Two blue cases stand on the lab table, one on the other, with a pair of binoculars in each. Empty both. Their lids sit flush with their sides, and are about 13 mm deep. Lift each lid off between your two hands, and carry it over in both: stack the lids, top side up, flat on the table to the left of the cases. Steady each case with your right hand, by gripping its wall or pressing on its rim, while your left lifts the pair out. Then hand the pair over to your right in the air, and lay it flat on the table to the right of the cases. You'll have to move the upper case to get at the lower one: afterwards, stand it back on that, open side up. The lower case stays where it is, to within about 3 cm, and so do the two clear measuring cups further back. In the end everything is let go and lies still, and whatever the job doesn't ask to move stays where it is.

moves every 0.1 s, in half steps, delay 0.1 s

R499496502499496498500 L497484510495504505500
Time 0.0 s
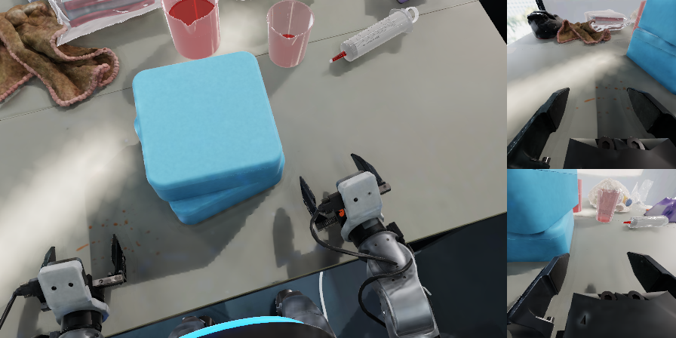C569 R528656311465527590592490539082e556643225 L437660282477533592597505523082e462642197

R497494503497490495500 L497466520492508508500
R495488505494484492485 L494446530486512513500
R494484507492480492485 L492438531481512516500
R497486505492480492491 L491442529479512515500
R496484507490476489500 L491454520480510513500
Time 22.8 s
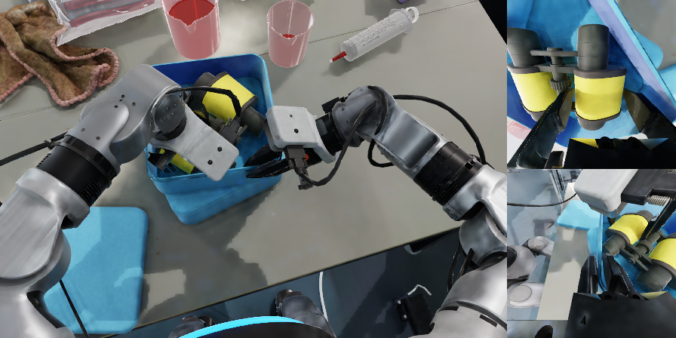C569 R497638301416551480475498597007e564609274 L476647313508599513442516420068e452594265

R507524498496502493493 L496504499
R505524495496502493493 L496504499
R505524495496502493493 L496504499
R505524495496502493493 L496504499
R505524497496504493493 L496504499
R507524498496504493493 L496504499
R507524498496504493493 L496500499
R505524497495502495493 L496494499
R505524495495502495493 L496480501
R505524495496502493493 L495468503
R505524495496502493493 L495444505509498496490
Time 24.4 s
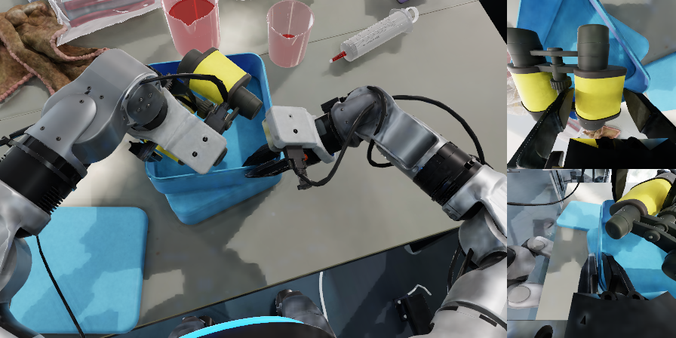C569 R497638301416551480475497597007e564609274 L473633313510597524444526421068e445586261

R509524496494502492493 L488446507525502490490
R507518496494502492493 L487456509520502493490
R507514498494502492493 L487458511518502494490
R505508497494504492514 L485460511518500494490
R503504497496504493514 L494468509514500495490
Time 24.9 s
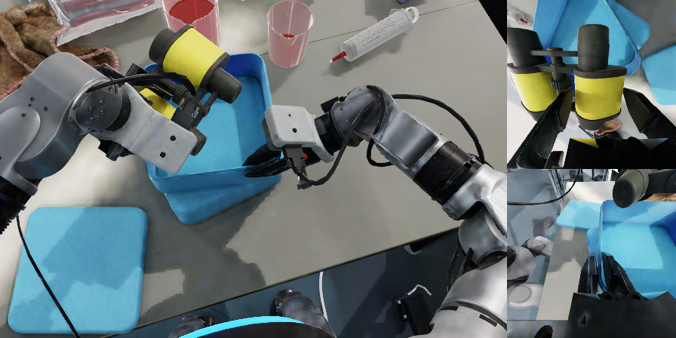C569 R497638301417552481476498597009e564608275 L466625313514592536447538424068e439583255

R495504495497506489511 L506474508511502497490
R484502492499508489500 L506476510509502496490
R478508488499510487500 L504478509509500496490
R483512487499510487500 L503478511509500496490
R484514490499508487500 L502482509507500498490
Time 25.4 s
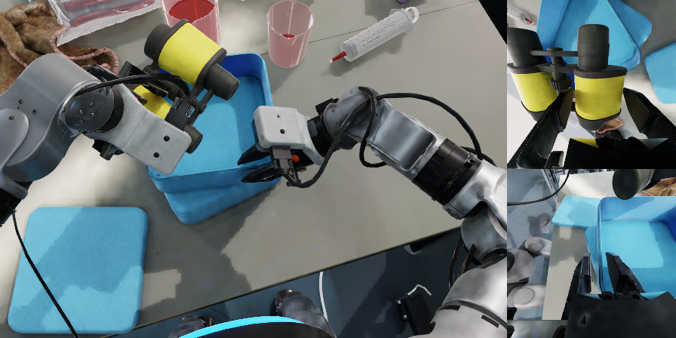C569 R495639301420558485482500598020e564607275 L467624313516591538446540426068e438583254

R490510491500504492500 L503490505
R493514494500502494500 L501494502
R494518492
R495518495499502498500
R497516495499502498480
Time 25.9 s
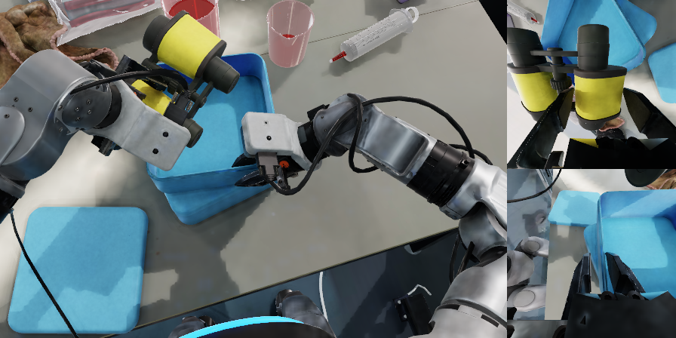C569 R493640300422561488485500599020e563606276 L467622314516590540446542427068e438583254

R500516494499500498480
R500514494499498498492
R500512492
R500512494
R500512494
R500512494
R500512494
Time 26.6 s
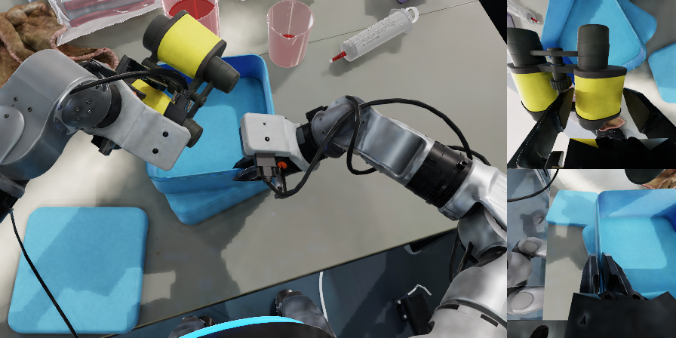C569 R493641301422561490486499599004e563607276 L467622314516590540446542427068e438582254

R502510494
R502510494
R502510494
R503510495
R502510494
R502510494
R503504495 L498496499
R503498495 L498492499
R519492497497506497496 L496488499
R537484499497512497496 L495484497
R561482503498522499496 L495488497
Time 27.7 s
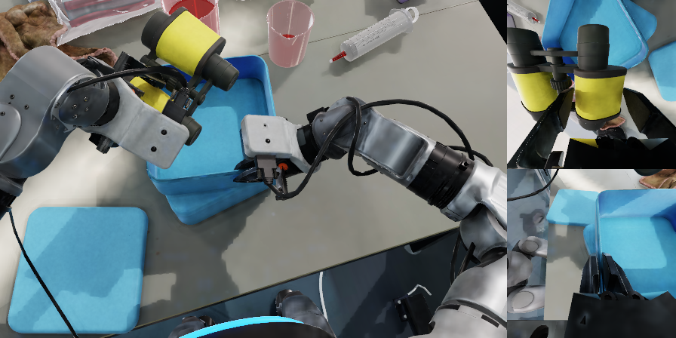C569 R494641300422562490487500599004e565606274 L467620314516590541446542427068e438582254

R573482507500528500496 L497492497
R573482507501528502496 L499498498
R570482508501528504496
R571482512503528505496
R572482517505528505496
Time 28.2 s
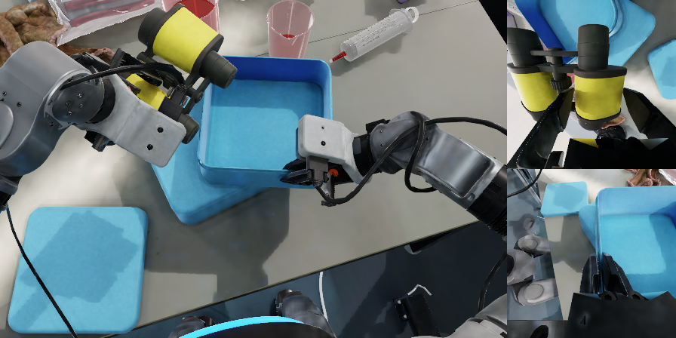C569 R513640301423564506509502600004e576599264 L466619314516590541446542427068e438581253

R572484525505528505496
R570486535505530505496
R571486543507530504496
R572488548507532504496
R574492548507532504496
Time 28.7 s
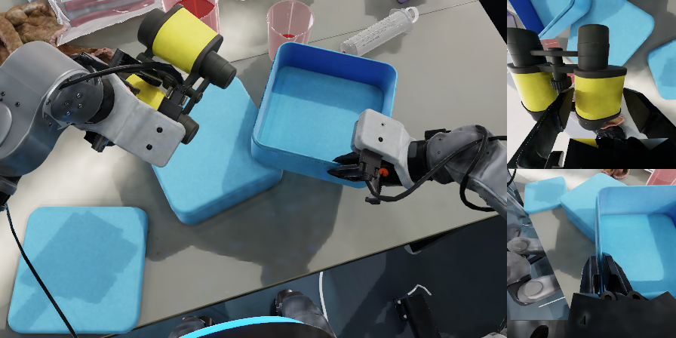C569 R528640304426564520528502596004e580593256 L466619314516590540446542427068e438581253

R574494548507532504496
R579500547506532502496
R581504546506532502496
R582508544506532502496
R579514539506532502496
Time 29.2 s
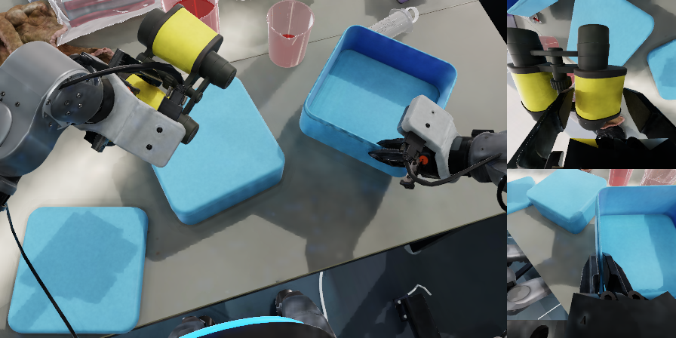C569 R543643312432563537548501587004e580593254 L466619314516590540446542427068e438581253

R579518539506534502496 L500504500
R581522538506534500496 L500504500
R583522538506534500496 L501510498498500501490
R587520537507534498496 L499516498495502503490
R587520537507532498496e500542500 L499520498493502502490
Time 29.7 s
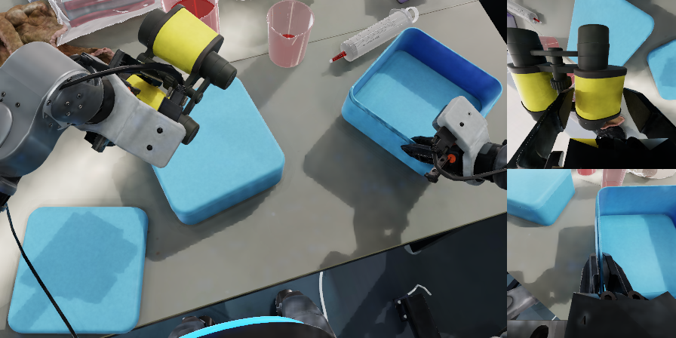C569 R560651319442563553568501573004e580599255 L466619314516590540446542427068e438582254

R586522535505530497496e497546505 L499528496491504504490
R584520534505528495496 L499534496490502506490
R572514527506520493496 L500536494490504506490
R558516517503512495496 L500536494490504506490
R540514506501504496496 L497536495490504506490
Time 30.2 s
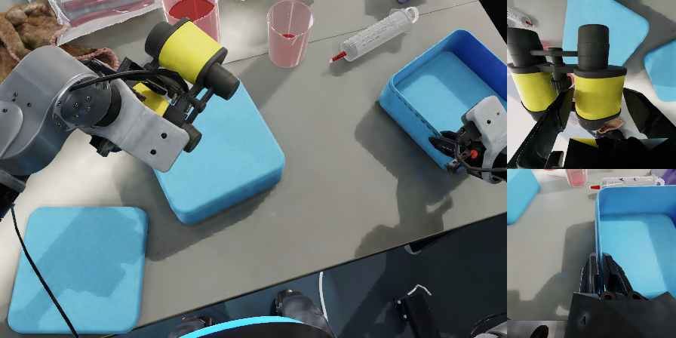C569 R572657325451561562578500562004e579608257 L467623313516592535444538426068e438583255

R533514500499504496496 L499536496490504508490
R524504494495504495496 L497536495490504508490
R518494494495504495496 L497536495490504508490
R510468494495502495518 L495536495490504508490
R504442499499502498518 L497536495492504508490
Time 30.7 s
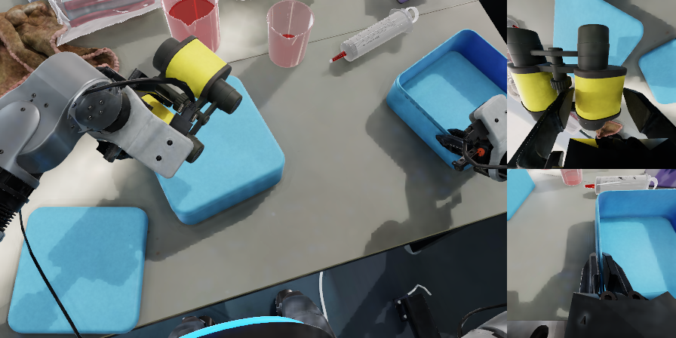C569 R575657325451562562578499562007e578609258 L467630312514595528441531425068e440585257

R481426501499502502514 L497534495492504508490
R456432501500500508500 L497534495492504508490
R459452498498498508500 L497528495492504506490
R449462497499498510500 L495524495493502504490
R442466493497498510500 L495522495495502505490
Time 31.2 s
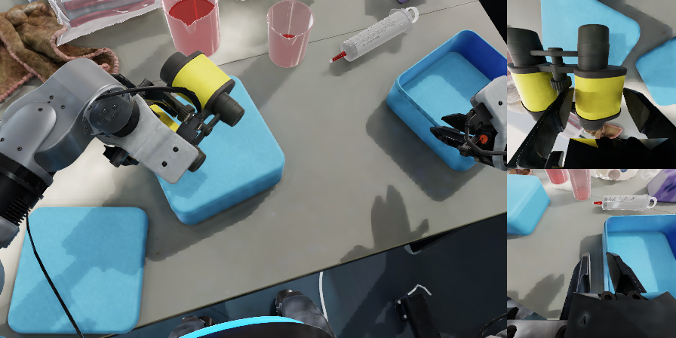C569 R567646324449561560577503563021e580599255 L467634311512596524439526425068e441587258

R430462492499496512500 L497524495495504505490
R424464491496496514525 L497522495495504505490
R424466491496496514525 L499518498495502505490
R424466489497496512515 L497514497497502505490
R422466490497496512500 L497512497
